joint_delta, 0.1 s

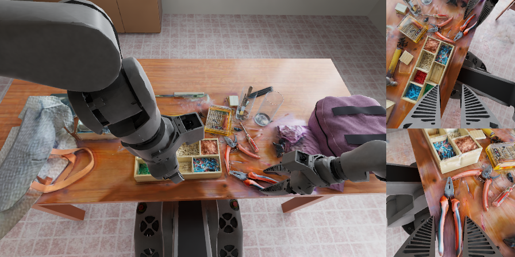R joints 42 -82 -165 -114 45 -18 30, 394 -264 38, 15 43 -89, 93 -37 -2, 64. L joints -35 39 114 -122 -122 64 16, 380 44 218, 7 -17 -98, -93 -37 -1, 49. Camera 188 22 742, 52 -5 -85, -4 -100 3

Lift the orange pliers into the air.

R484508506501498509488502 L500500500500500500500501
